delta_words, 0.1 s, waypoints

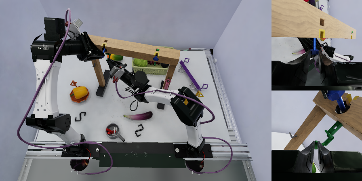R -130 635 549, -79 -38 48, 60 -63 49, 9. L -150 538 501, 65 51 57, 68 -72 -14, 21. Camera 944, 1 86 51, 100 -1 0

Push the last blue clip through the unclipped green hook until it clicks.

R right 3 up 8 near 2 tipnear 1 tipright 1 close 9 L right 0 tipaway 0 close 21
